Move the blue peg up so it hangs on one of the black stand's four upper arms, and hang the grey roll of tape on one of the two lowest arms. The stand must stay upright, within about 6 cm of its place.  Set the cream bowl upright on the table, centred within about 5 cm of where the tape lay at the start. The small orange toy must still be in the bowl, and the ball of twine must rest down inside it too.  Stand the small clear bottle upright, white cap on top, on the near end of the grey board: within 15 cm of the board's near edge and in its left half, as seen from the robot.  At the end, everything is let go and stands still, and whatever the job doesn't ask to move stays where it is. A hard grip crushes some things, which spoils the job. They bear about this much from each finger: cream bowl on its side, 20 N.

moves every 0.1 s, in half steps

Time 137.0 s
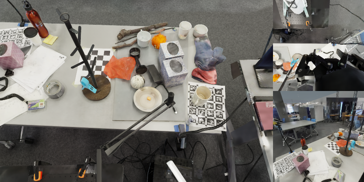C563 R357649299487599502401487498087e408575185

R516514518504514492468
R534528537507528487468
R549542553510540480470
R558550561512546476481
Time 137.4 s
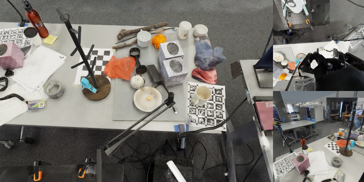C563 R361652304492599506401492510060e406575186

R560552564513550475490
R559550566513550475500
R560548564513550475500
R560548564513550475500
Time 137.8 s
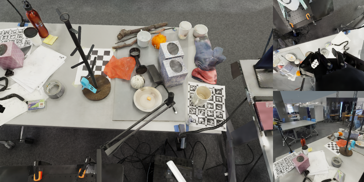C563 R369660313506599513406502533054e399573191

R560548564513550475500
R559548566513550475500
R559546566513550475500
R557546567513550475500
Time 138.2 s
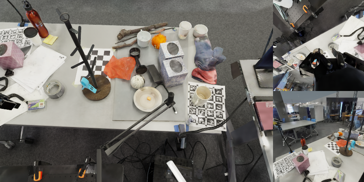C563 R378667321522596516417510555054e393571199

R554542569512550476500
R551542572513550477500
R542534566511542481500
R533530558509536485500
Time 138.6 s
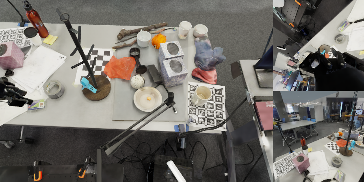C563 R386674329537592514433515573054e389569210

R527524550509530488500
R523520546509528488500
R523518543509526488500
R524518540506526488500
